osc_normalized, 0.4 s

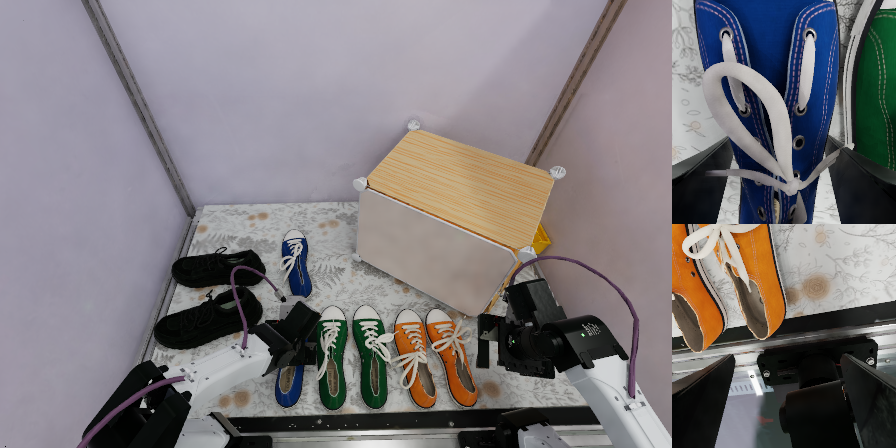R 130 -282 170, 33 -3 -94, -18 -98 -4, 86. L 212 171 36, 48 0 -88, -3 -100 -1, 72. Camera -110 64 894, 66 -1 -75, -2 -100 0

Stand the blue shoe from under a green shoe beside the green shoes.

[0.000, 0.000, 0.000, 0.000, 0.000, 0.000, -1.00, -0.011, 0.013, -0.048, 0.004, 0.018, 0.000, 0.27]
